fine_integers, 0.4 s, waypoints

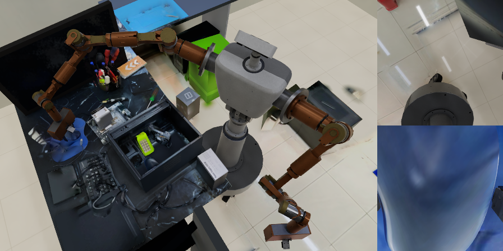R 672 -721 18, 2 -4 -100, 94 34 1, 72. L 481 463 89, 13 1 -99, 65 -76 7, 84. Base. Camera 826 244 1285, -41 -31 -86, -60 80 0
67157,-72066,1782,17813,25428,-295,7215,48119,46334,8868,29095,10793,1947,8400,0,0,0

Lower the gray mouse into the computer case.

67098,-72055,1702,17802,25427,-345,5366,48119,46333,8888,29106,10774,1945,8379,0,0,-1
